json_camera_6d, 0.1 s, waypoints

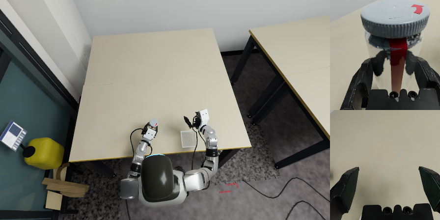R 156 32 1074, -48 -58 66, 87 -29 39, 82. L -78 96 1116, 32 -76 56, 91 41 4, 52. Camera 1099, -2 -50 -86
{"right": {"position": [0.156, 0.032, 1.074], "rotation": [0.039, -0.763, -0.645, 0.874, -0.287, 0.392], "gripper": 0.082}, "left": {"position": [-0.078, 0.096, 1.116], "rotation": [0.260, -0.499, -0.827, 0.910, 0.413, 0.037], "gripper": 0.052}}

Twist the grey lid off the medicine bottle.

{"right": {"position": [0.157, 0.032, 1.074], "rotation": [0.040, -0.762, -0.646, 0.876, -0.284, 0.389], "gripper": 0.082}, "left": {"position": [-0.074, 0.074, 1.116], "rotation": [0.472, -0.338, -0.814, 0.823, 0.501, 0.270], "gripper": 0.011}}
